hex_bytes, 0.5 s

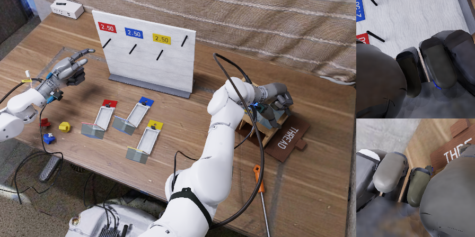R 365 809 523, 60 68 -43, -64 9 -76, 53, tips -18 -135 238, -16 -195 238, 4 -138 136, 28 -137 128, 37 -151 114. L -314 728 726, 98 -16 8, 1 47 89, 95, tips -67 117 222, -70 226 219, -24 140 125, -1 144 121, 16 150 113. Camera 901, 0 84 55, 100 0 0

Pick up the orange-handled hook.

9F68C36697C86DD8EA74C800800800800800800800800800800800800800800800800800800800800800000800800800800800800800800800800800800800800800
